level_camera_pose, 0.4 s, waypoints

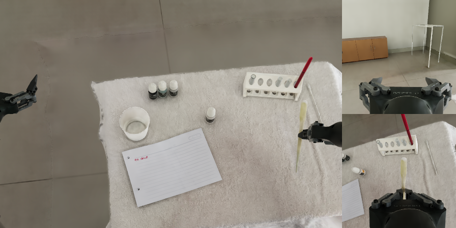R 284 866 366, -28 89 37, 95 30 -1, 7. L -359 862 523, 15 27 95, 99 2 -16, 102. Camera 957, 0 90 43, 100 0 0
R571716341472589537595530499007 L410715381515527595599502484102

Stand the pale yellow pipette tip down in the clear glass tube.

R566706345448558563584547526000
